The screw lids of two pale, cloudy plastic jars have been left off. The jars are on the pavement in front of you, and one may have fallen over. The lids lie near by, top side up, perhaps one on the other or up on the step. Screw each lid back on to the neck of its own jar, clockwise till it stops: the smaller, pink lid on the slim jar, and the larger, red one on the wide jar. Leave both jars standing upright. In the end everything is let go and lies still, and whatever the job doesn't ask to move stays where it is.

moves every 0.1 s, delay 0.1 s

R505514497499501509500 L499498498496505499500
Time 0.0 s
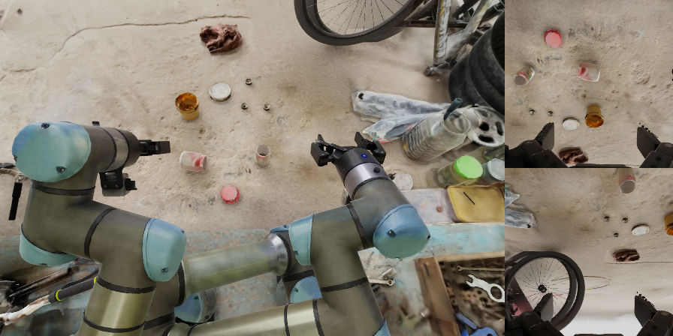C568 R551640331498555584400503496088 L434645323498589546400500496088

R509528495497502517500 L498496496492510498500
R515543491496503527500 L497494495488515496500
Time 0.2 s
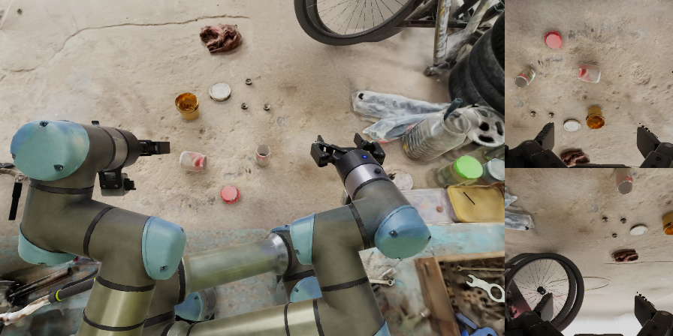C568 R552643330495555583400497496088 L434645323500590544400501500088

R516549490496503530500 L497494495487517495500
R519555487497503535500 L496497495486520494500
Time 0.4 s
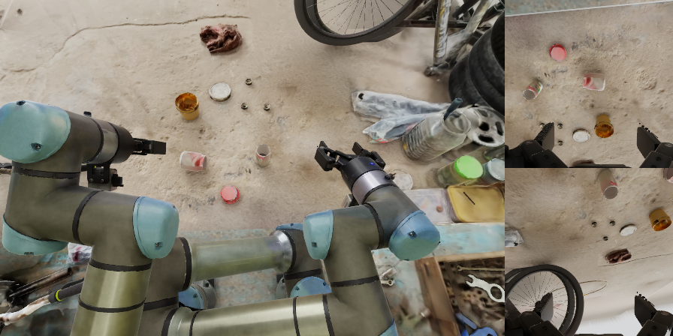C568 R554651329487556582402480498088 L434644322507593537400503509088

R518556487498502536500 L497499495486521494500
R515556488496500537500 L499508496487522494500
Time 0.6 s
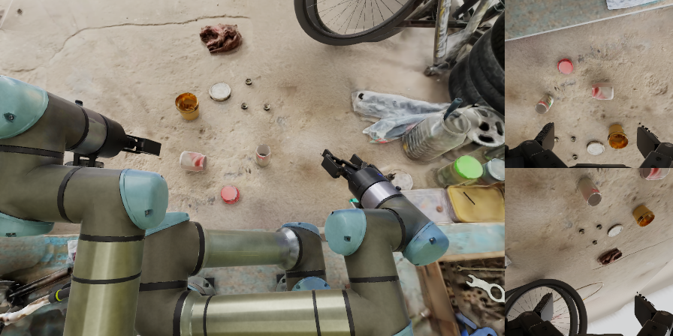C568 R558661327477553581409459501088 L433643321514595527403508521088

R513556491495498537500 L502514498489521495500
R506555500490497535500 L507530501492521497500
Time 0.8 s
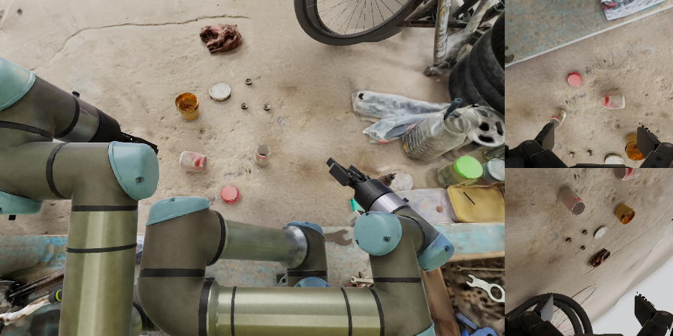C568 R561671324465549580421439502088 L433645320521596516407514533088

R501553507487496533500 L512539504495521499500
R492551516482496528500 L518553506497522500500
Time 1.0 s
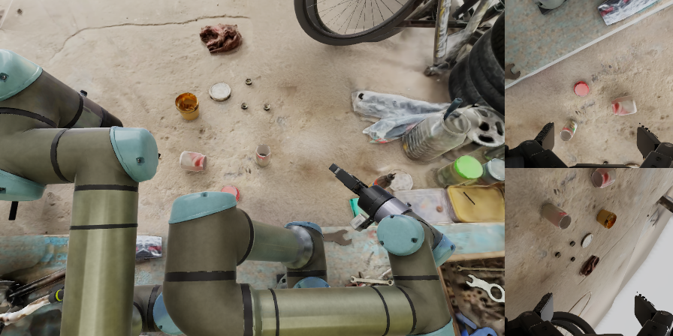C568 R562683325450544575439421506088 L435652321524597507414518547088

R490550519480496526500 L520558507498522501500
R485549524477497522500 L523564508499521503500
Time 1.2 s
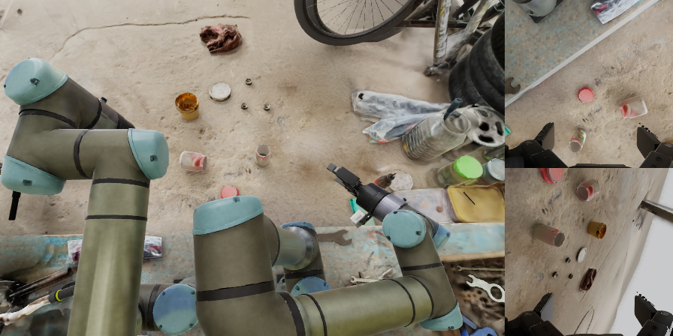C568 R561690327443543570450414512088 L438660322525597504419518556088

R483548526476498521500 L524566508500521504500
R481547528474499519500 L525569509501521504500
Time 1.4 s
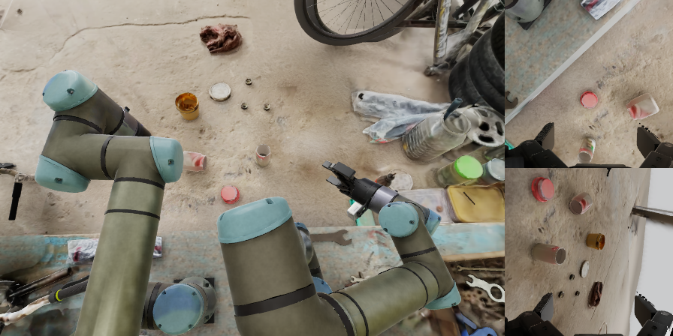C568 R558699332436544563462411524088 L442671323523597500427517566088

R481547529473499519500 L525570508501521504500
R480548530473500517500 L526570509502520504500
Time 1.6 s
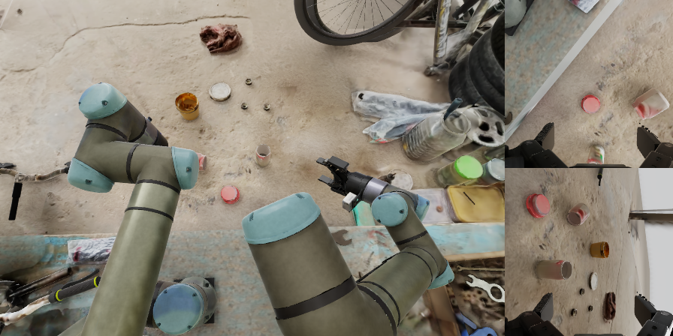C568 R555707337430546555472412538088 L446684325521598498436515575088

R479548530473500517500 L526570508502521504500
R478548531472501516500 L526570508502521504500
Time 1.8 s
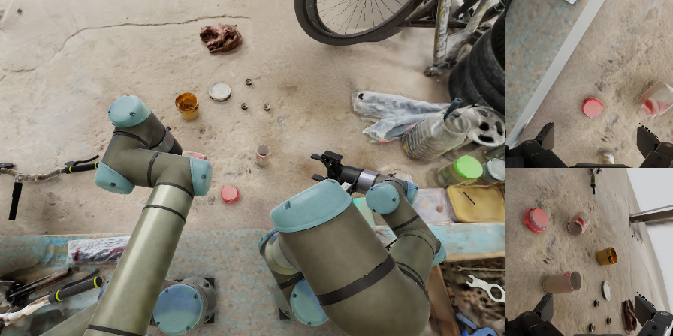C568 R551716342425547547482417553088 L451697326518598497446513583088

R479548532472501516500 L526571508502521505500
R478548532471501514500 L526571508502520505500
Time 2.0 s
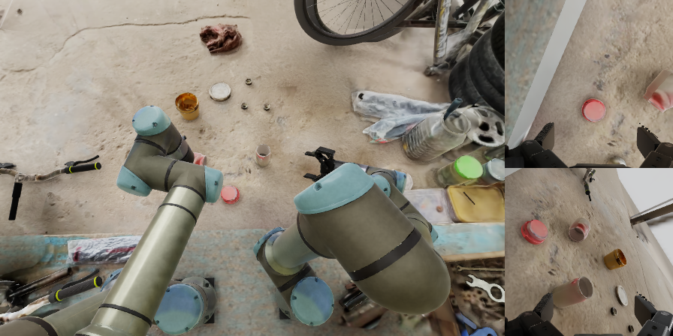C568 R547724348420546539490427567088 L456709328515599496457510590088

R478548532472502514500 L526570508502520504500
R477548532472502513500 L525569507502520504500
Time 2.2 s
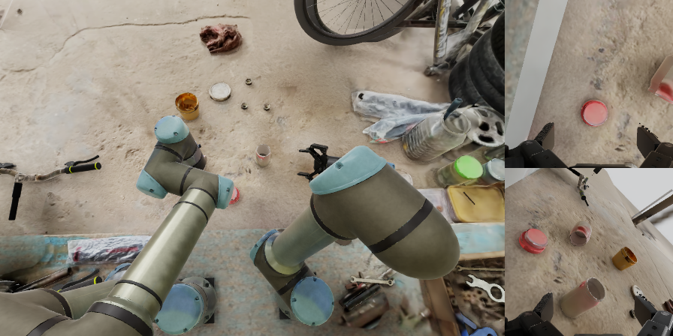C568 R543733354416545531497439579088 L460722329511599496468508595088

R478547531472503513500 L525568507503520504500
R478545530473503512500 L524566506503520505500
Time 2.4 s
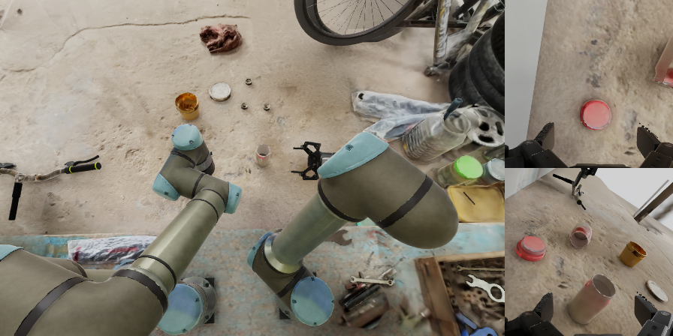C568 R539742359413543525503454589088 L465734331508600496480506598088

R479544530473503511500 L524564506503519505500
R480541527476503510500 L521557505502517504500
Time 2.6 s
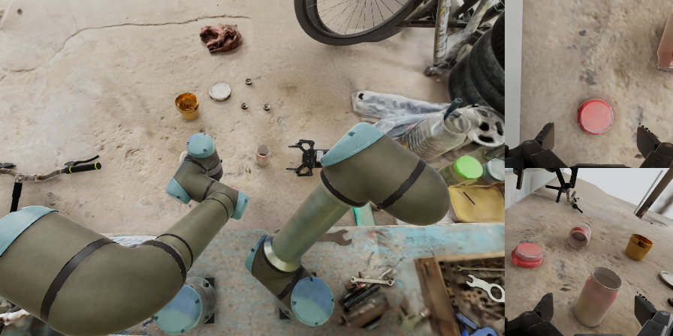C568 R535750365410540519507470595088 L470746332505600497493503600088

R482538525477503509500 L519553504502515503500
R486527517483502507500 L514538503502511502500
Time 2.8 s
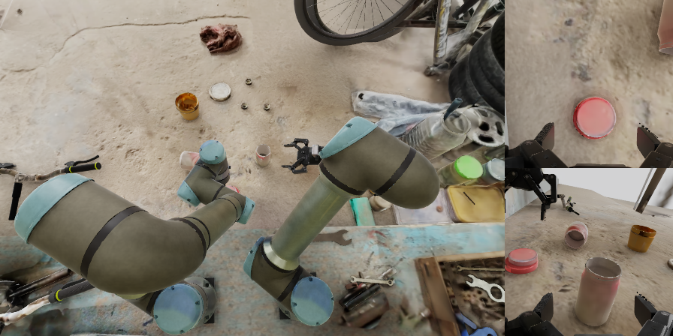C568 R532757370408537515510486598088 L473757333502600498503502600088

R490519513488501504500 L510528502502508502500
R495509505495501502500 L504512501501504501500
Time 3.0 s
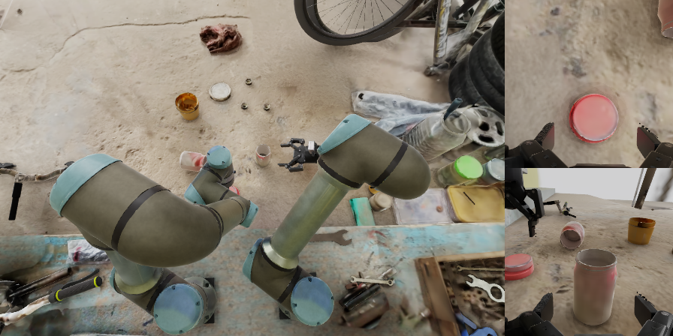C568 R530762373407535512512497599088 L476764333501600500510500599088

R498505502 L501506500
hold
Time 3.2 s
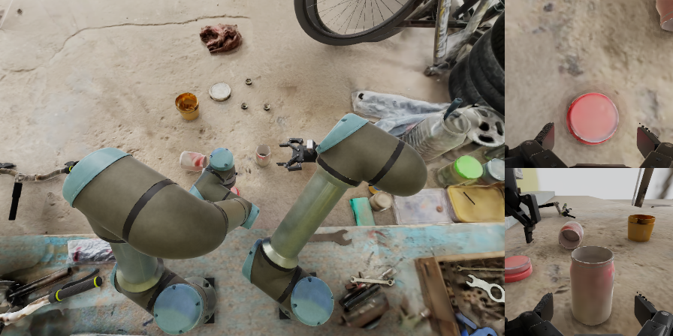C568 R529763374407534512513500599088 L477766334500600500513500599088

hold
hold
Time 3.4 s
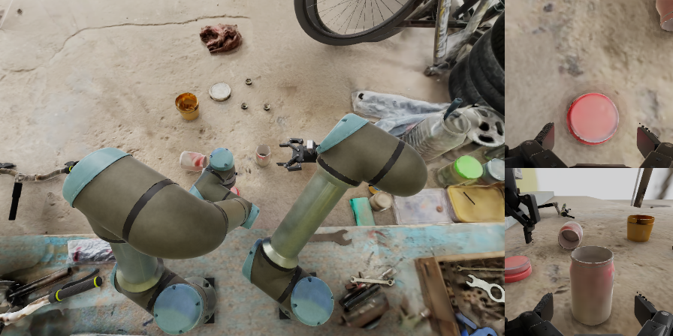C568 R529764374407534512513500599088 L477766334500600500513500599088

hold
R495502501 L500506500
R491504501 L500513500
R484506502 L501519500
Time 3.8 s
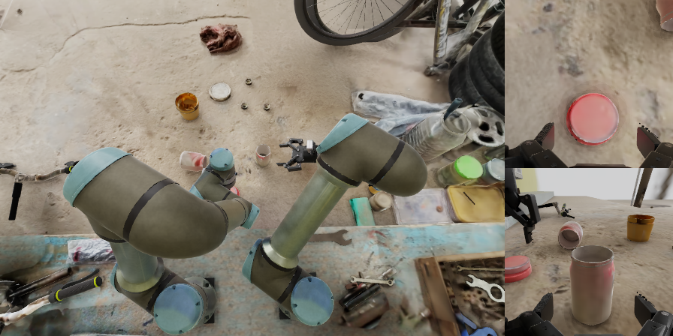C568 R528764374407534512513500599088 L477767334500600500513500599088

R481507502 L500519500
R480507502 L500519500
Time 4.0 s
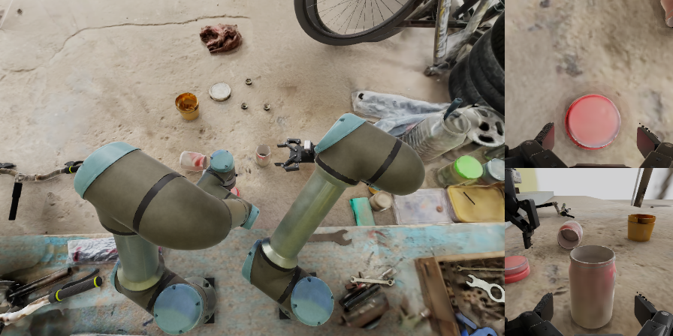C568 R524765375407534512513500599088 L477771334500600500513500599088

R483507502 L500519500
R484507502 L500518500
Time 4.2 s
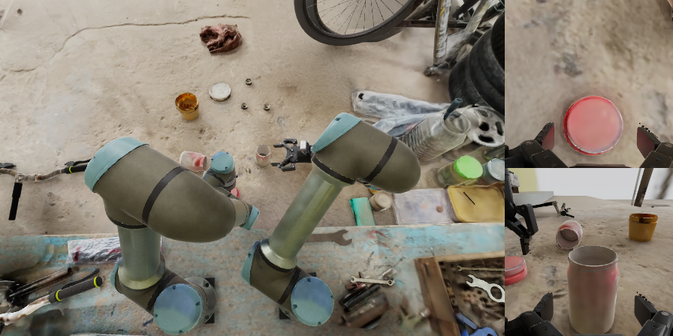C568 R522766375407534512513500599088 L477774334500600500513500599088

R483506502 L500516500
R482506502 L501511500
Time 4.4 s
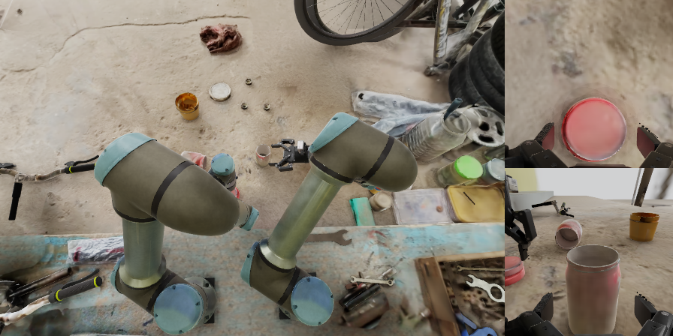C568 R519768375407534512513500599088 L477777334500600500513500599088

R482506502 L501508500
R484506502 L501504501
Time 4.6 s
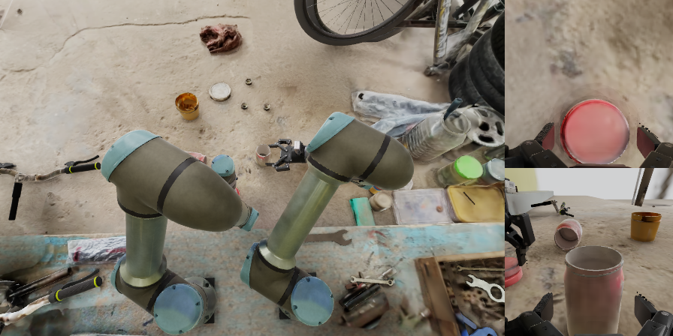C568 R515769376407534512513500599088 L477779333500600500513500599088

R485505501 L501503501
R489504501 L501501501500500500465
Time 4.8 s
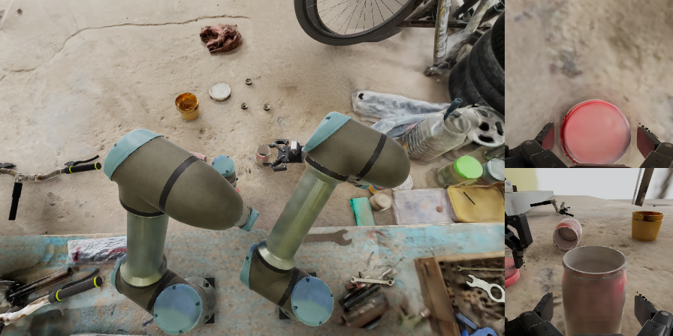C568 R513770376407534512513500599088 L477779333500600500513500599088

R492503501 L500501500500500500465
R496501500500500500460 L500500500500500500466
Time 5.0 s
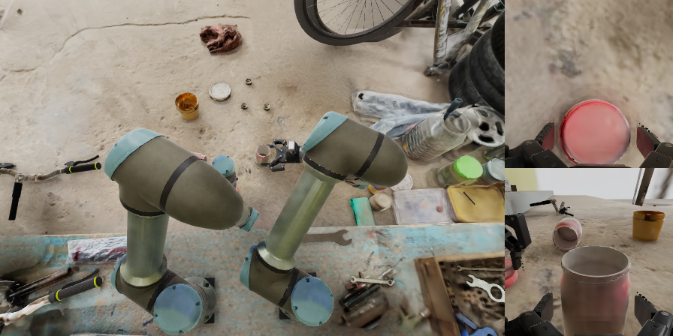C568 R511770376407534512513500599088 L477780334500600500513500599072

R498500500500499500460 L500500500500500500481
R499500500500499500460 L500497500500500500484
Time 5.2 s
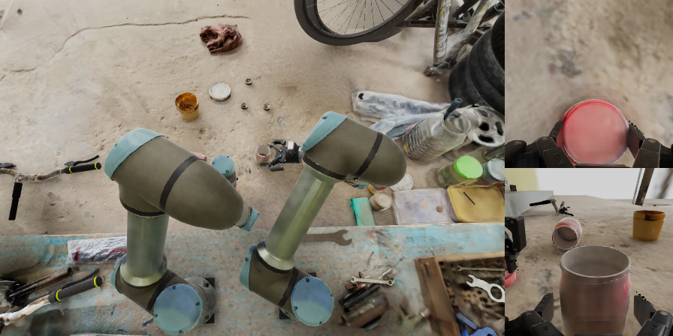C568 R511771376407534512513500599071 L477780334500600500513500599069

R499500501500500500472 L500493500500500500484
R499500500500500500484 L500486500500500500484
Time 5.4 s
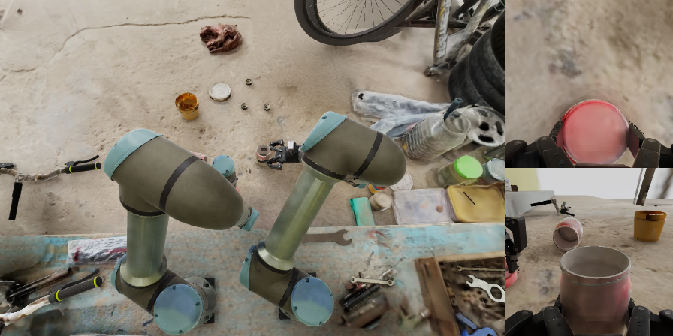C568 R511770376407534512512500599059 L477779334500600500513500599069

R500500500500500500484 L500500500
R500500500500500500484 L500500500
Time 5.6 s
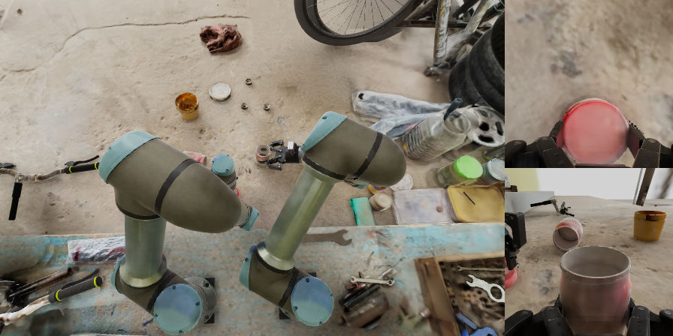C568 R511770376407534512513500599059 L477777334500600500513500599069

L500504500
L500496501
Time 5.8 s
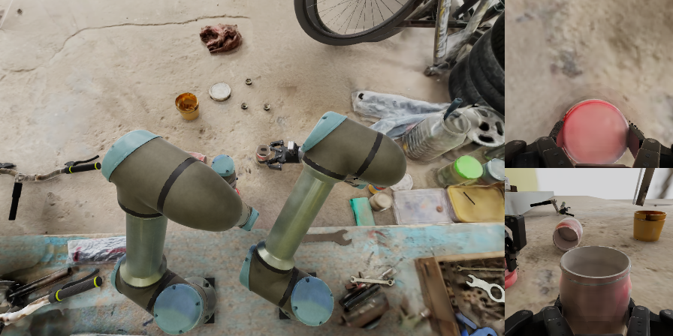C568 R511770376407534512513500599059 L477778333500600500513500599069

hold
hold
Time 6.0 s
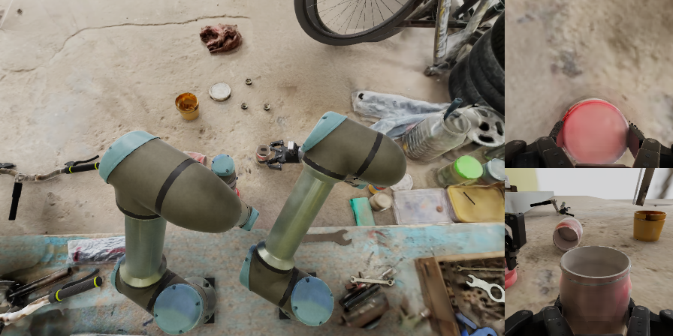C568 R511770376407534512513500599059 L477778334500600500513500599069

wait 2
R500496501 L500496500
R500493501 L500492500
R500493501 L500486500
R500496501 L500482500
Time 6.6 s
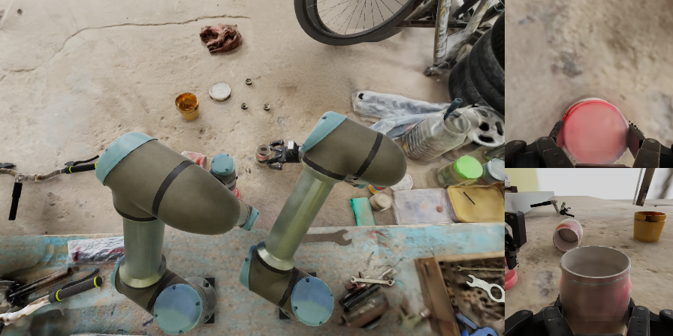C568 R511769376407534512513500599059 L477776334500600500513500599069

L508476510500495500490
L517473520500490499490
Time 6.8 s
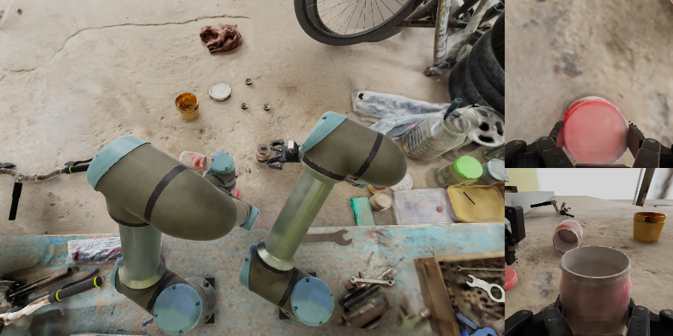C568 R511769376407534512512500599059 L477771334500600500512500599069

L527470533500483498490
L531469537500481498490
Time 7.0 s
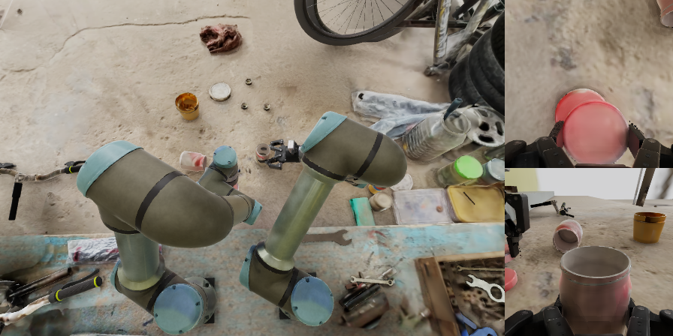C568 R511769376407534512512500599059 L480768338500600500505500600069

L535467542499479498490
L537467544499479498490
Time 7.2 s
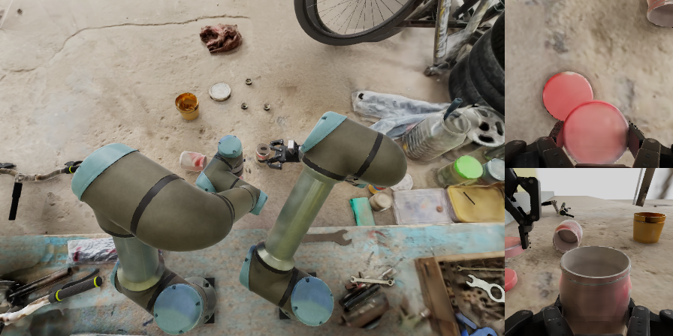C568 R511769376407534512512500599059 L486762345502600500492500600069

L539469546499478499490
L539472545499478500490
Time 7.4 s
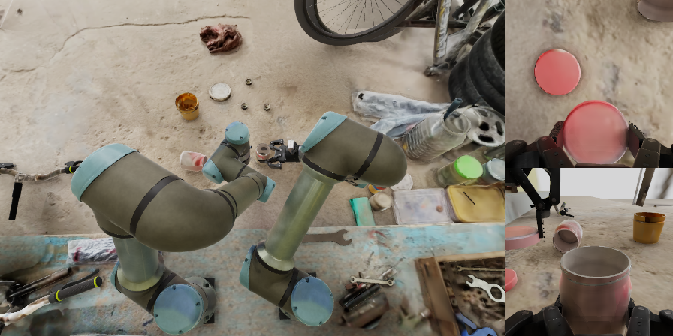C568 R511769376407534512513500599059 L494754356503600500475501597069

L540479543499479501490
L541483542500480501490
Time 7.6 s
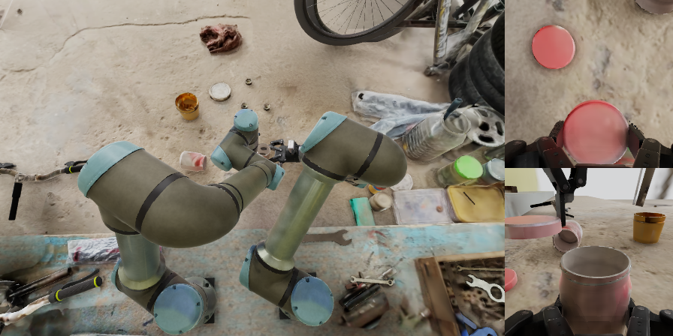C568 R511769376407534512513500599059 L500751362503600499465502594069

L539491538500483502490
L535494533500485503490
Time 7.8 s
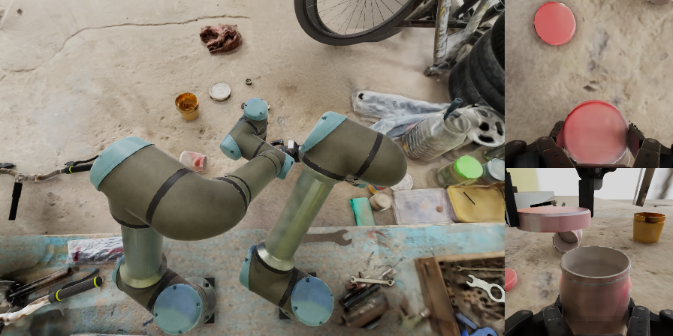C568 R511769376407534512513500599059 L509747371502600500452501587069

L520502519500491503490
L509507507500496502490
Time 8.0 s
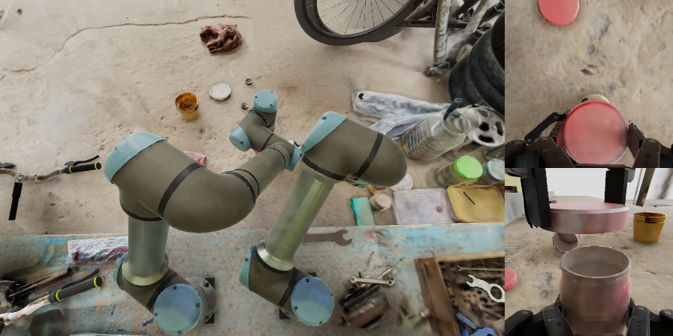C568 R511769376407534512513500599059 L514746376500600500445500584069

L500508499
L500505499
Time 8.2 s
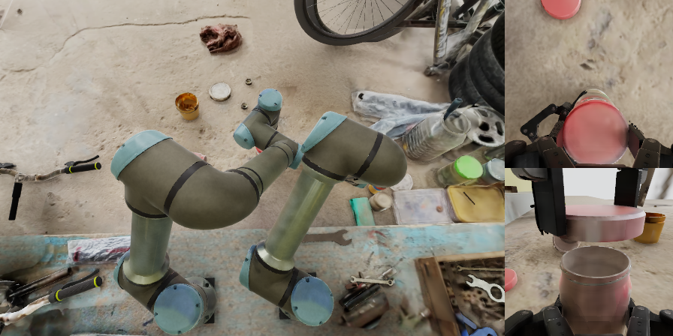C568 R511769376407534512513500599059 L514748376500600500445500583069

L500502499
L500502499
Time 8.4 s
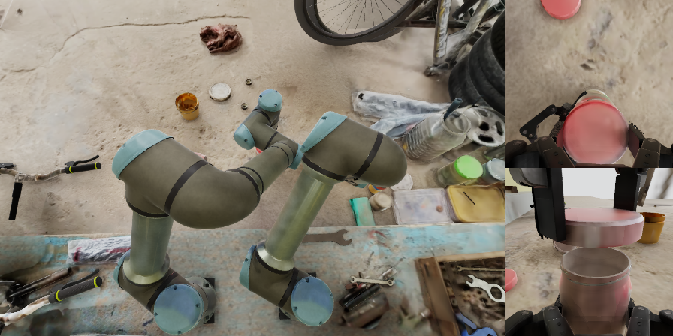C568 R511769376407534512513500599059 L514748376500600500445500584069

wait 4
L499505501
L498511501
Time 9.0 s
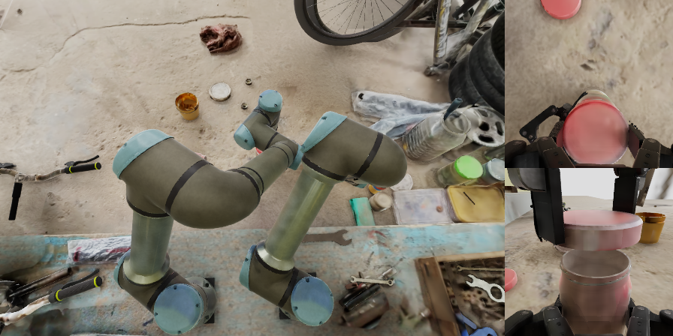C568 R511769376407534512513500599059 L514749376499600500445500584069

L497513501
L497512501500501501490
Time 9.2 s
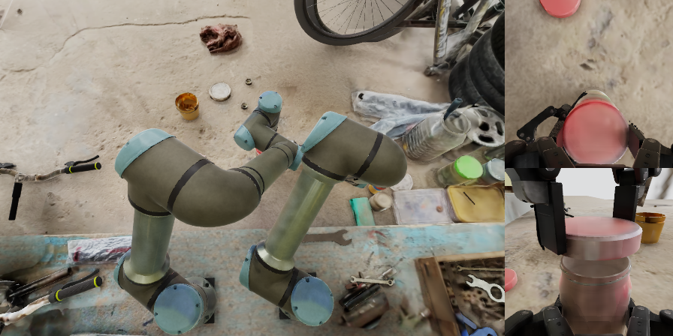C568 R511769376407534512513500599059 L514751376499600500445500584069

L498510501
L499510500
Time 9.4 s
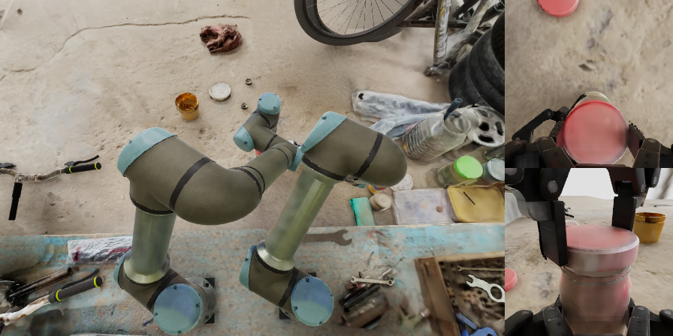C568 R511769376407534512513500599059 L513753376498600500446499584069

L500508500
L499509499
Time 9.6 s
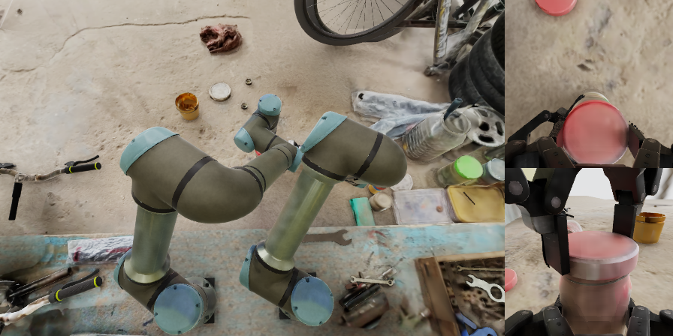C568 R511769376407534512513500599059 L513754376499600500446499584069

L499509500
L499507501
